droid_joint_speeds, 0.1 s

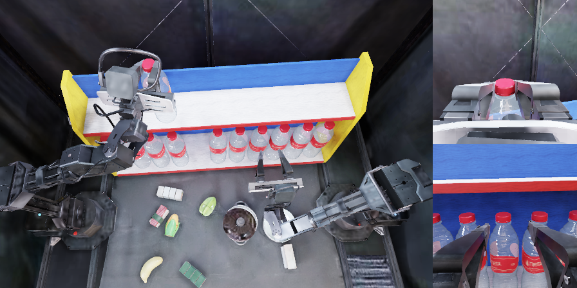R joints 17 3 37 -91 109 129, 129 -164 287, 98 4 21, 4 -100 0, 45. L joints 4 -7 -15 85 77 -66, 239 135 558, 99 -17 0, -17 -99 -2, 23. Camera -169 -8 1038, 41 0 -91, -3 -100 -1

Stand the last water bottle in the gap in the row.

[0.00, 0.00, 0.00, 0.00, 0.00, 0.00, 0.30, 0.01, 0.02, -0.19, -0.03, 0.00, 0.13, 1.00]
